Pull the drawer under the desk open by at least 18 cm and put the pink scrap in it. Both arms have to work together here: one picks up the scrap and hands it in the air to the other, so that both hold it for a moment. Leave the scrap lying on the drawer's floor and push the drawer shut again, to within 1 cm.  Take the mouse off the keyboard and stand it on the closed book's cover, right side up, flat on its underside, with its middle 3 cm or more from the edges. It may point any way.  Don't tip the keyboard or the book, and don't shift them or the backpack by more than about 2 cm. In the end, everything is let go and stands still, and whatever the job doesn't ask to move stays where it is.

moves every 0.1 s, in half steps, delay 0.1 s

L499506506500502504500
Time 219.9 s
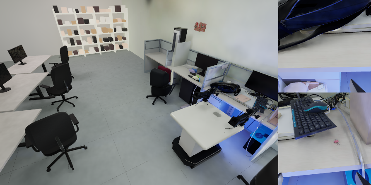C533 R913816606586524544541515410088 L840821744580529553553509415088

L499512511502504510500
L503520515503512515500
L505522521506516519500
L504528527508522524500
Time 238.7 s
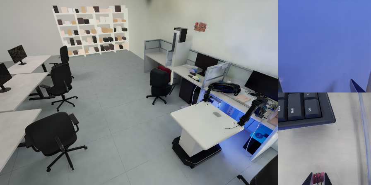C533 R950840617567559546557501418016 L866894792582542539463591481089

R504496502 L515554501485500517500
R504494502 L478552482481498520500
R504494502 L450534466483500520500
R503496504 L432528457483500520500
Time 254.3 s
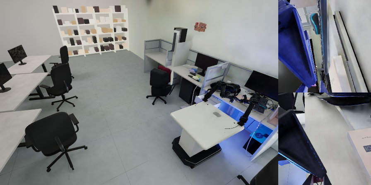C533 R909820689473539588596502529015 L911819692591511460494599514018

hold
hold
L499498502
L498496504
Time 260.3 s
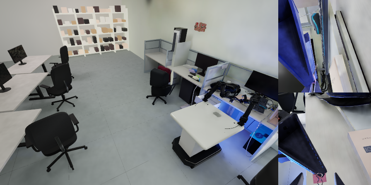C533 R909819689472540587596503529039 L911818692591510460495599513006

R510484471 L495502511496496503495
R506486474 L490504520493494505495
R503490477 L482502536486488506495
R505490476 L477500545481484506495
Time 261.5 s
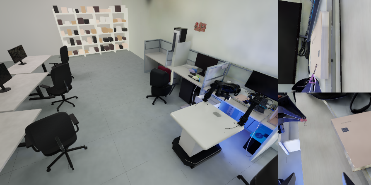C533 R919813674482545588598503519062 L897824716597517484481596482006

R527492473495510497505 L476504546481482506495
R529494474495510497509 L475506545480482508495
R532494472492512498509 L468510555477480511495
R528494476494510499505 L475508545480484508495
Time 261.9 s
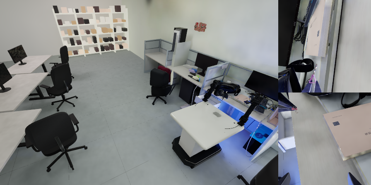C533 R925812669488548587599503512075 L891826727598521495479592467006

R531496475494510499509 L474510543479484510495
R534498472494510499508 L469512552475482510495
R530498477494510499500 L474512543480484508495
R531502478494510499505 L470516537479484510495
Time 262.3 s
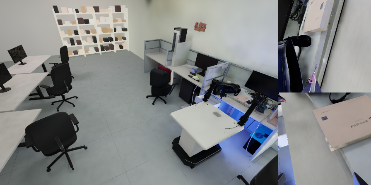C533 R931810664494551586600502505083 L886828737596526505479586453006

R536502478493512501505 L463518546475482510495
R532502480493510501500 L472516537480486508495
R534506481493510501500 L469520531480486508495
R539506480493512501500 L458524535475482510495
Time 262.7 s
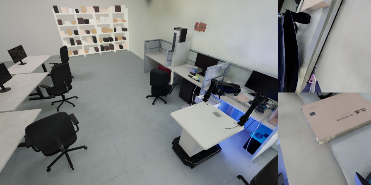C533 R937810661499553585600502500087 L879831744594532512481579442006

R531506482493510501500 L468520528480484508495
R536506482493510501500 L466524523478486507495
R542506483492510503500 L453532530475482510495
R532508485493510501500 L463526524480484508495
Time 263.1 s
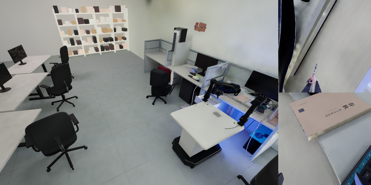C533 R944810658505556582600502493087 L871837752590540520485569429006

R532508485493510501500 L462530517480486508495
R540508487492512503500 L453536521478482509495
R536508487494510504500 L458534517480484508495
R535510484494510504500 L458538512478486507495
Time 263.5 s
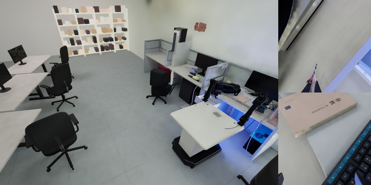C533 R950810656509559580599501487087 L862843756584547525490560420006

R539508484494512504500 L451542513478484509495
R537506485493512501500 L456536511481484506495
R539506486492512503500 L456538511479484505495
R541508485492512503500 L451540513478482507495
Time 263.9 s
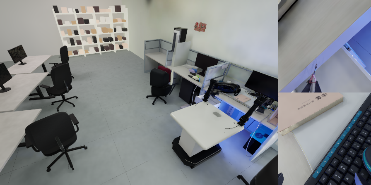C533 R957810654514562577598501481087 L853851759578556528497549413006

R536510487494510504500 L458534512481486506495
R538510483494512504500 L457538510478486507495
R539508484494512504500 L450544510476484508495
R537508485494512504500 L455540509478486507495
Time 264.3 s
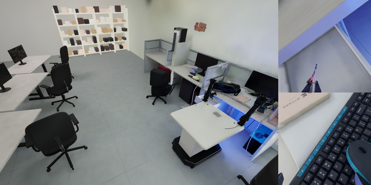C533 R965811652518565574597501475087 L843859763571563531506538408006

R537508485492512503500 L455540509478486507495
R537508485492512503500 L453540508478486507495
R535508484494510504500 L457538505481486506495
R522508488496508503500 L477522497487494503495
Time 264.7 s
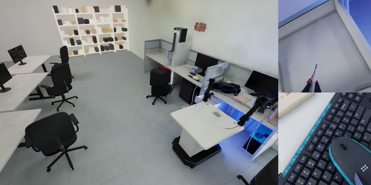C533 R972812650522568570595500470087 L833866766564571531516527405006

R508506493 L483516498490496502495
R503504495 L480518499488496501495
R502504496 L479520498487494503495
R502504496 L485518495490496502495
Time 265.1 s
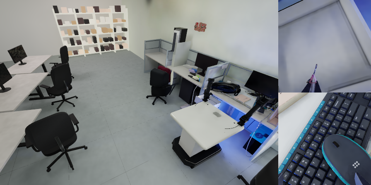C533 R973812649523568569595500468087 L829869767561573531520523405006

R502504496 L488514494490498502495
R502504496 L488510496493498501495
L491510495493498501495
L492512494491498500495
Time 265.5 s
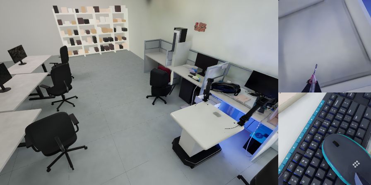C533 R973812649523568569595501468087 L827871768558575530523521405006

L489512495491498500495
L492508494494500499495
L498504490
L503502490
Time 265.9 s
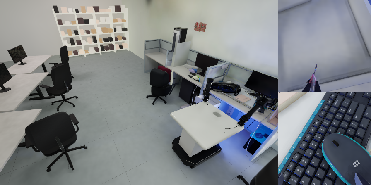C533 R973812649523569569595501468087 L825873768557577530525519405006

L505500491
L505500491
L504500493
L504500493
L504500493
L504498493
L504498493
L502500492
L503500490
L505500491
L504500493
L504500493
L504500493
L504500493
L504500493
L502500492
L502500492
L504498493
L504498493
L504500493
L504500493
L504500493
L505500491
R511504510504494497500 L512510495493498496495
R522508518509488496500 L519520498489494495495
R528508525512482495500 L530536506486486493495
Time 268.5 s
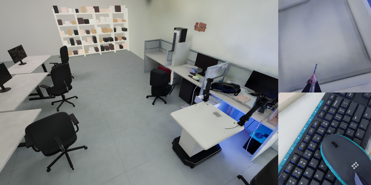C533 R975814651522567571595501470087 L827875768558577528525516405006

R528504525513480493500 L537546515484480492495
R520502522513482493500 L541552516480476490495
R515502519510484494500 L542554519481474488495
R514500516509486496500 L538548517482476491495
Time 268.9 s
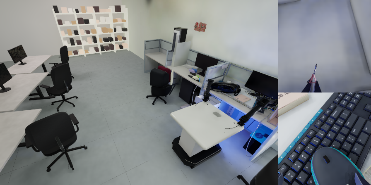C533 R980816654517561577598498479087 L835886771558577527538505407006

R514500516509486496500 L538548517488484494495
R514502516509486496500 L540552518493492496495
R512502515509488496500 L536552514
R516504517511486496500 L537544516510510503495
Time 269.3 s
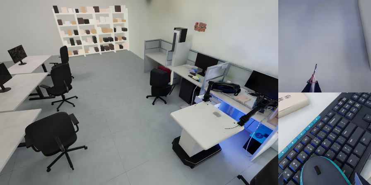C533 R984817657514557581599496486087 L843895775558576528543499410006

R520504522512482495500 L537542519520522505495
R510512512505486498500 L540542523525530508495
R496516503499492502500 L539542524527532509495
R494512499 L538544522529532510495
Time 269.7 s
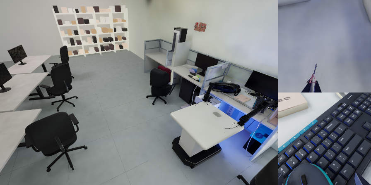C533 R987819660509554584600495492087 L851903781560574530529515405006

R496512498498498499500 L538546517528534512495
R496518498496498500500 L539546520526534511495
R498514499 L536542518524530510495
R498510499 L521530508516520508495
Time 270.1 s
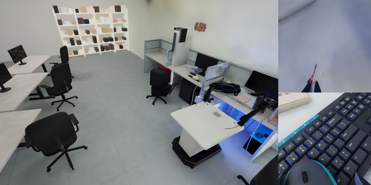C533 R987822659509556583600494493087 L859911786562572531509533406006

R499510497497498501500 L516524504512518506495
R501510498 L517524506512518506495
R498512499496498500500 L515524505511516505495
R498508499 L514520503509514505495
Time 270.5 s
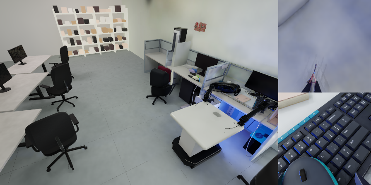C533 R987824659508557582600495494087 L863915789564571531498542409006

R499506497 L509516500506510505495
L506516496506512505495
L505516498508514506495
L504518497510514507495
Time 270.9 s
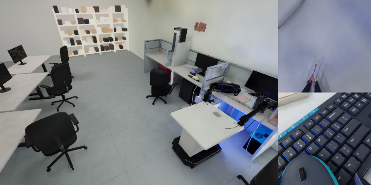C533 R987824659508557582600494494087 L865918790564571531490547412006

L502516496510514507495
L502514496508512506495
L500510496504508504495
L497510492
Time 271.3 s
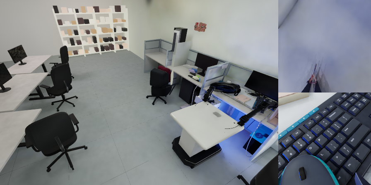C533 R987825659508558581600494494087 L866919791564570531484552416006

L496508491
L494508490
L494510490
L494508490
L494508490
L494508490
L495508493
L495508493
L494508490
L494510490
L494508490
L494508490
L494508490
L496508491
L495508493
L494508490
L494508490
L496508491
L495508493
L494508490
L494510490
L496508491
L493508492
L494508490496500504514
L494508490496500503509
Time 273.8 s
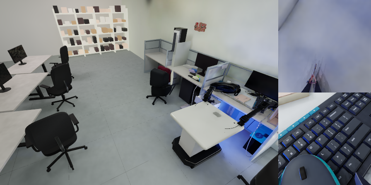C533 R987825659508558581600494494087 L866919791564570531483553417009

L495508493496502503505
L497506492
L496508491
L496508491
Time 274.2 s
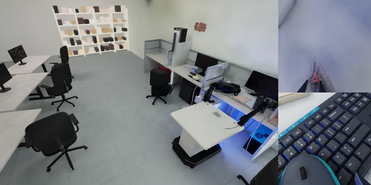C533 R987825659508558581600494494087 L866919791564570531483553417015

L494506486
L490504479
L489488474487492498506
L488474471480484495506
L482464478478476491500
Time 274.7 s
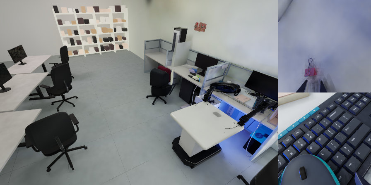C533 R987825659508558581600494494087 L863918786563573529486547413020

L478458486479472489500
L470460489476470490500
L467460490476470490500
R500500500500500500495 L469462486476472490500
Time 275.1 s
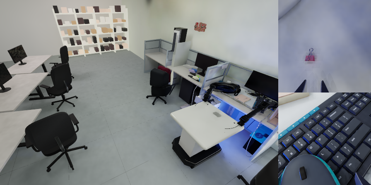C533 R987825659508558581600494494087 L857911783561574530505534406020

R500500500500500500495 L470460485474472489500
R500500500500500500492 L471460483474472489500
R500500500498500499494 L471462483474472489500
R500500500498500499491 L471462483474474489500
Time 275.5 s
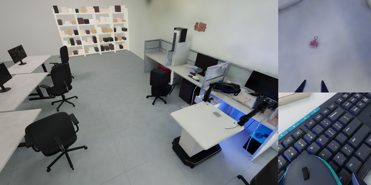C533 R987825659508557581600494495078 L850905779559575530524519405020

R503500499498502499494 L469462482474474489500
R503500499498502499490 L470462480472472488500
R504500500498502499492 L469464477471472490500
R505498498499502497487 L464456477481484493507
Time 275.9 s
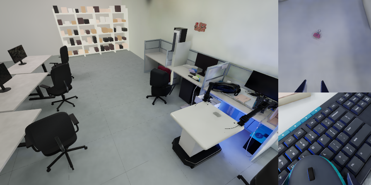C533 R986825659507558581600495495068 L844898776558576529542503409020

R505498498499502497489 L461448476490494497507
R505498498499500497489 L463446475
R505498498497502496489 L478464482
R503498499 L481474484
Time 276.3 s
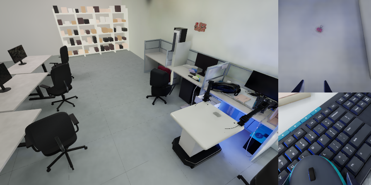C533 R986825659507557582600495495068 L837888773557577529545500411026

R505498498 L480474481
R505498498 L482474482
R504498497 L486478484
R504498497 L489482486
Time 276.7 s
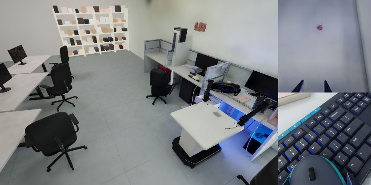C533 R986825659507557582600495495068 L833884771557577529545500411026

R505498498 L491486487496504498506
R505498498 L493488487496504498506
R504498497 L493488487
R504498497 L493488487
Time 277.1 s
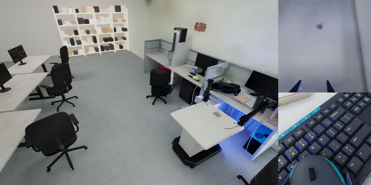C533 R986825659507557582600495495068 L831881770557577529545500411032

R503498499 L493488487
R504498500 L498492490
R504498500 L502498492
R504498497 L502500492
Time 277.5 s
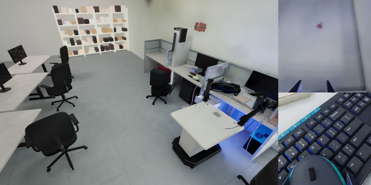C533 R986825659507557582600495495068 L830879770557577529545500411032

R504498497 L502500492
R504498500 L502500492
R503498499 L502500492
R504498497 L502500492
R504498500 L501500494
R504498500
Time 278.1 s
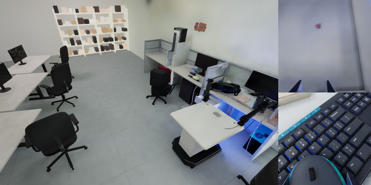C533 R986825659507557582600495495068 L830879769558577527544499410032

R504498497
R504498497
R503498499
R503498499
R505498498
R505498498
R504498497
hold
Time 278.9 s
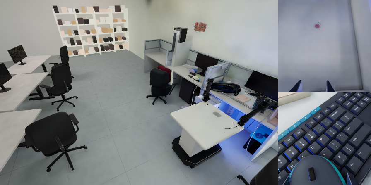C533 R986825659507557582600495495068 L830879769558577527544498410032

hold
hold
hold
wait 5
R498492499 L471502494496500507500
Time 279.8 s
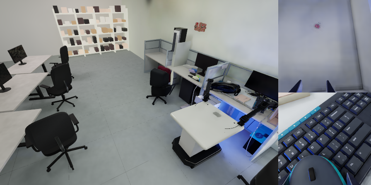C533 R986825659508558581600494495068 L830879769558577527544498410032

R494486499 L445504490493500514500
R486474502 L429506484491500518500
R479460505504502502490 L429508480490502520500
R476454512504504500490 L434522471493504514500
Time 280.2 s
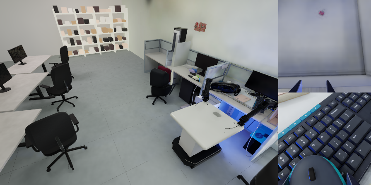C533 R985823657510560579600494492068 L818879767550583525546499411032

R476454521504504500490 L437536466495504509500
R479464523 L452534471497504505500
R477472528506504501490 L482546491503504499500
R474476534504508502490 L504564500504504496500
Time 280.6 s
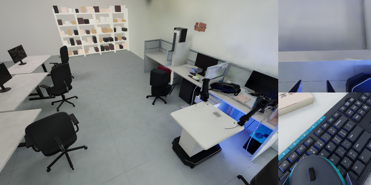C533 R981818660513561578599494489068 L809887762547586521545498411032

R480476535504506500490 L508548506505502494500
R476480546505506498490 L510546512507500495500
R473490554504508500490 L512560508504500493500
R479490546504506500490 L510550503
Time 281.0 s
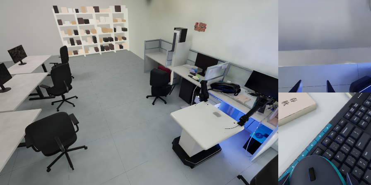C533 R977817667518562577598493482068 L810899763550584523543499410032

R475486554504508500490 L523524512504498493500
R468490562504512500490 L538512517505498491500
R466490572503514499490 L546510521504498488500
R462488579505512498490 L546510521504498488500
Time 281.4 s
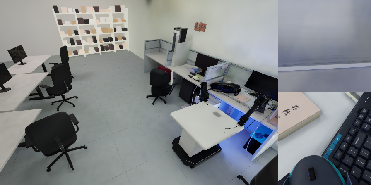C533 R971817677523563574597493476068 L815904765552582524544499410032

R467488569504512500490 L564500533509500482500
R475488559504512500490 L577494539510500480500
R481488546504510500490 L569492537509500482500
R477490549504508500490 L569492537510500480500
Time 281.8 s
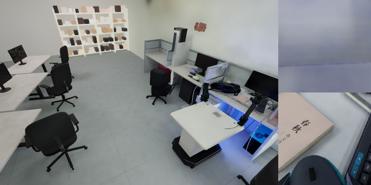C533 R965817688529563572595492468068 L826905770558577527544499410032

R476492553503510499490 L573492537510500480500
R476494551503508499490 L565492535509500482500
R476494555504508500490 L569490537510500480500
R478496556504510500490 L573492537511500479500
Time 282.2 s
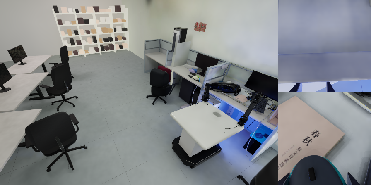C533 R960817697534563570593491463068 L837905776564571530544498410032

R480498548504508500490 L565490535512500481500
R476498553504508500490 L568490534513500479500
R476496555504510500490 L572490539513500479500
R481496551503508499490 L565490535512500481500
